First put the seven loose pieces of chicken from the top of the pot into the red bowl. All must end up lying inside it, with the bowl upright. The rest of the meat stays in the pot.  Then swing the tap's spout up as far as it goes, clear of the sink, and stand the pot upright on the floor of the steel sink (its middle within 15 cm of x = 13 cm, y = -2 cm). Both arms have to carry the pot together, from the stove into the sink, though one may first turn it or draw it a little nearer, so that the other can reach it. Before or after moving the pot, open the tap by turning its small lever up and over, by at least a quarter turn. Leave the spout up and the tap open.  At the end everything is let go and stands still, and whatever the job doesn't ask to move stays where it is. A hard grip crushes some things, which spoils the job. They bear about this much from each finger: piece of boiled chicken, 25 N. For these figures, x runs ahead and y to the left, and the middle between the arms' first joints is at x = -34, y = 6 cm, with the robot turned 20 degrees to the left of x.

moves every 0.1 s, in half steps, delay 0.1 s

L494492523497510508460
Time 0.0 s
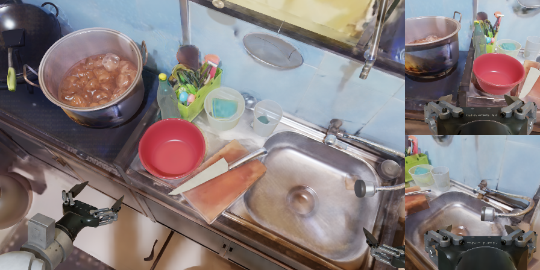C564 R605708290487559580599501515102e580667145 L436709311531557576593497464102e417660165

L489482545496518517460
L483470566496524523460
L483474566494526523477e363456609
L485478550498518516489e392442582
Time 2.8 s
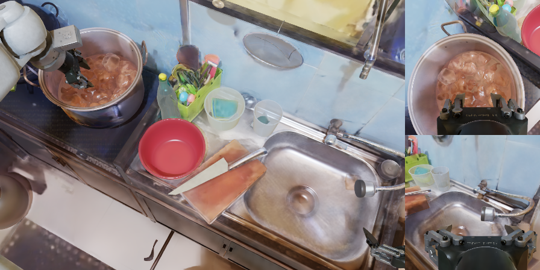C564 R605708290487559580599501515102e580667145 L418696387514593533525529408052e384607277

L480516538497498506500
L482516536497498506500
L490514535499500506500
L489512527
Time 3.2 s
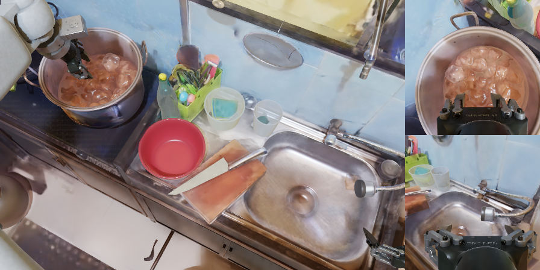C564 R605708290487559580599501515102e580667145 L415699396510594532523529407052e390606286

L488512519498500504500
L492508517
L496506515
L493506511498500502500
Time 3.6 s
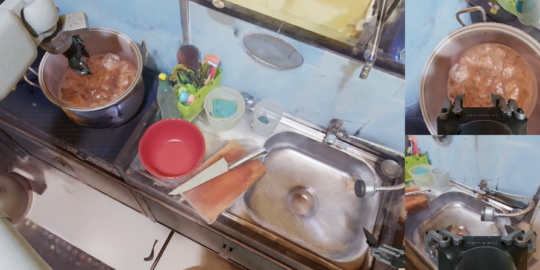C564 R605708290487559580599501515102e580667145 L414701400508595531522529407052e394607291

L495506511
L497506512498500504500
L495508511
L499504506
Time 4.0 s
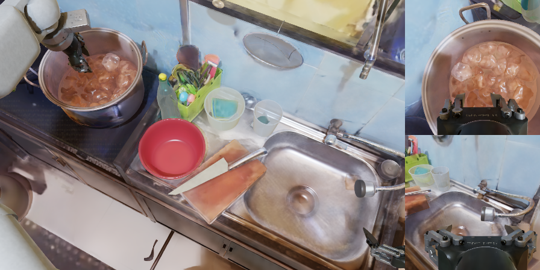C564 R605708290487559580599501515102e580667145 L413701402506595531522529407052e397607293

L496502500
hold
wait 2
L502522500500492496500
L504540502499482494500
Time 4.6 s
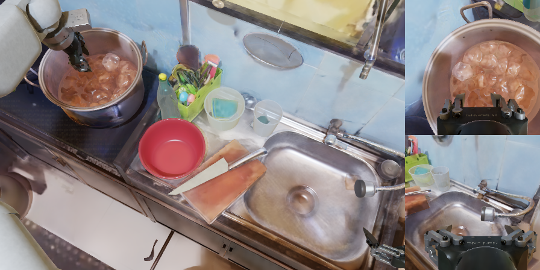C564 R605708290487559580599501515102e580667145 L413702403506595531523529407052e398608294

L506556501497478494500
L511554505499478494500
L507558509499482494500
L505562512497486494500
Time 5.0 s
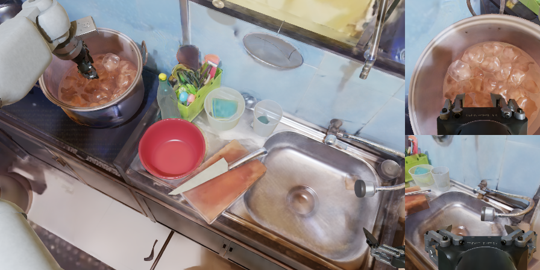C564 R605708290487559580599501515102e580667145 L414713403505595531537526411052e399613296

L502562516500492498500
L500560520
L500548516500498500495e533514525
L501536514500498500495e533506523
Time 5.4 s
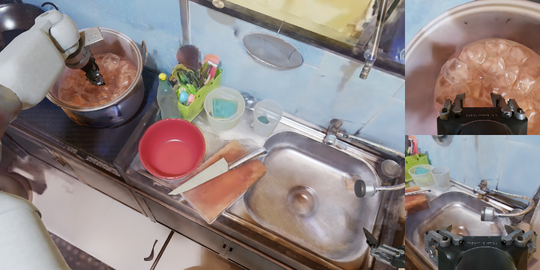C564 R605708290487559580599501515102e580667145 L415725406506595530542525413051e404619300

L491514509500500502490
L492504503500500502490
L496502500500500500490
L500502500500500500490
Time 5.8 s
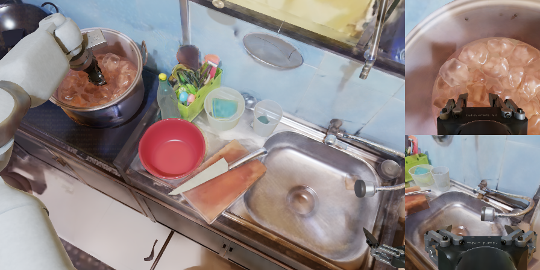C564 R605708290487559580599501515102e580667145 L415728408506595530542525413040e407619303

L500500500500500500490
L502500500500500500490
L502500500500500500490
L500500500500500500490
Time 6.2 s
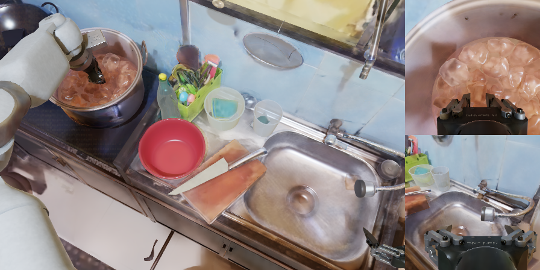C564 R605708290487559580599501515102e580667145 L415728408506595530542525413028e407619303

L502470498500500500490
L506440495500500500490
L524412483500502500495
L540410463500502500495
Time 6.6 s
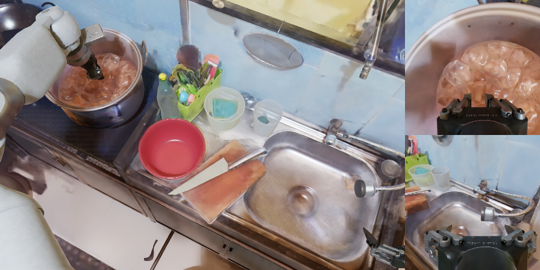C564 R605708290487559580599501515102e580667145 L416718406505595530543525413025e404614300

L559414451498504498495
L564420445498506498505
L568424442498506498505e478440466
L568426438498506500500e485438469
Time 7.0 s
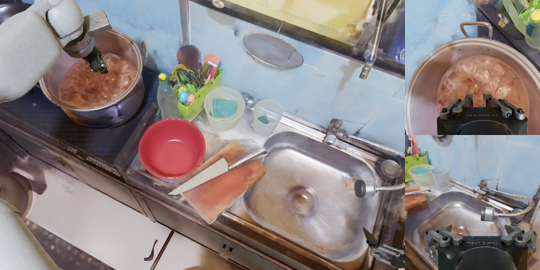C564 R605708290487559580599501515102e580667145 L426703398506595529542524412020e399605294

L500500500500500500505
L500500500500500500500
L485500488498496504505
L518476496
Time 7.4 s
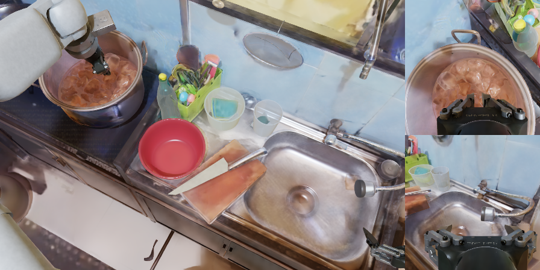C564 R605708290487559580599501515102e580667145 L429699394505596528541524412015e398600292

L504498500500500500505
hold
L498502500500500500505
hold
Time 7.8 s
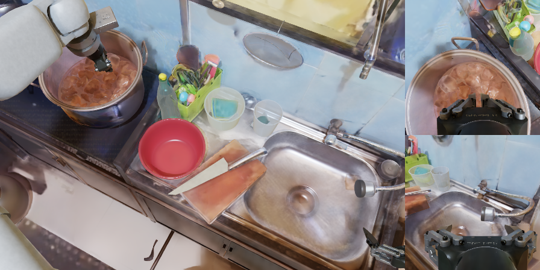C564 R605708290487559580599501515102e580667145 L430697393506596529541524412010e397598291

L498502500500500500505
hold
L500500500500500500505
hold
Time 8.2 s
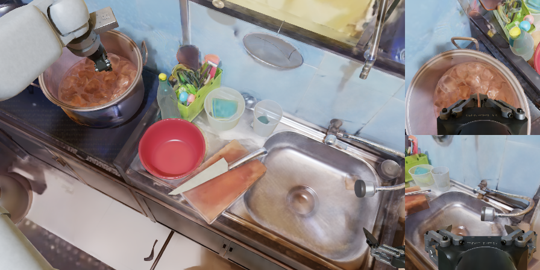C564 R605708290487559580599501515102e580667145 L430697393506596529541524412005e397598291

L500500500500500500505
hold
L500500500500500500505
hold
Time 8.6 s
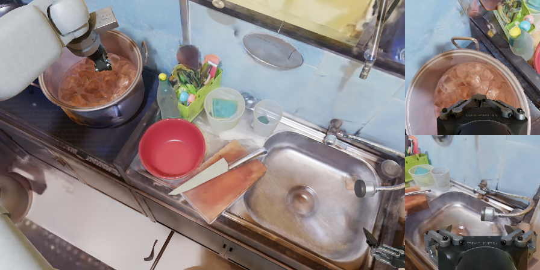C564 R605708290487559580599501515102e580667145 L430697393506596529541524412000e397599292

hold
L489514509500496496540
L480530516499492494540
L466544524497486492540
L471542525499486490523
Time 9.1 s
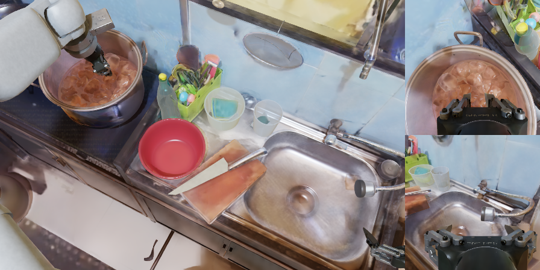C564 R605708290487559580599501515102e580667145 L428702395508596528545522413034e398601293

L471536525499488492512e516510518
L481518514500492496500e515496512
L481514514500494500500
L488514515502494496500
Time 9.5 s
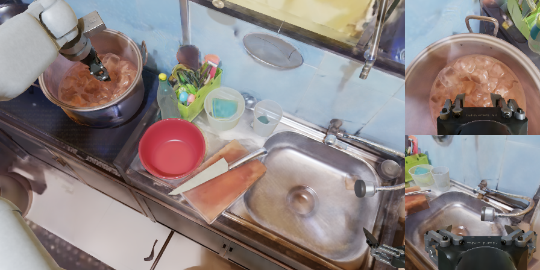C564 R605708290487559580599501515102e580667145 L423708399510595528552519416051e400604296

L487520511500494496500
L489514509
L493508511500496496500
L497508508e513494509
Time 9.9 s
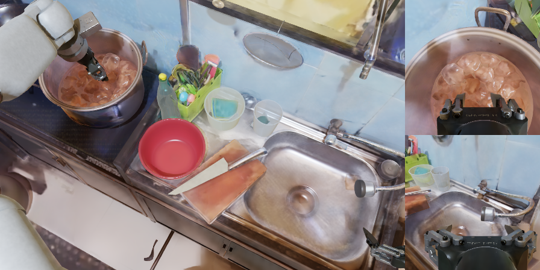C564 R605708290487559580599501515102e580667145 L421712401511595528555518418051e402605297

L493510507e513492509
L491508507500498500500
L491506507
L496506502500498498500
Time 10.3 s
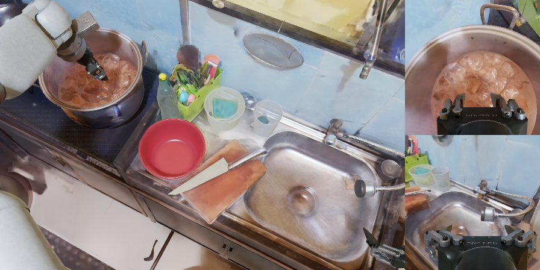C564 R605708290487559580599501515102e580667145 L419713402512595528557517419051e403605299

hold
L504498502
hold
L504500502
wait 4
L503522508500508500500
L504546516500518500500
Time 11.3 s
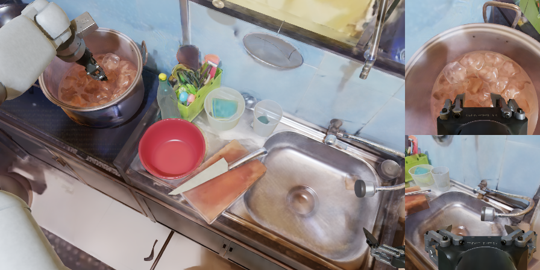C564 R605708290487559580599501515102e580667145 L419715403513595528556516419051e404607300

L500560516500522502500
L492558521500522502500
L494546517500512502495
L492536515500500502495
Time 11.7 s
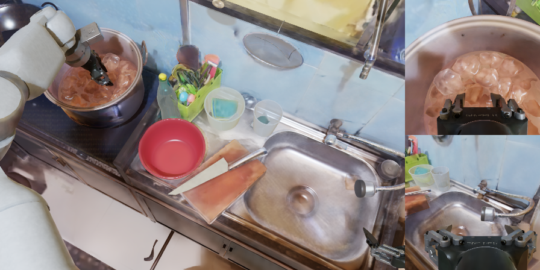C564 R605708290487559580599501515102e580667145 L421726406518595525543516411051e411615305

L495516511502498500490
L496504504500500500490
L496498500500500500490
L498498502500500502490
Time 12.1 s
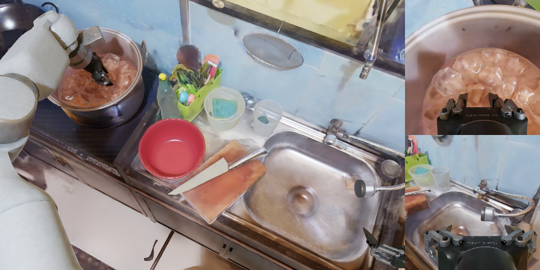C564 R605708290487559580599501515102e580667145 L421729407518595526543516411040e413618306

L500500500500500502490
L498500500500500500490
L498500498500500500490
L496500500500500500490
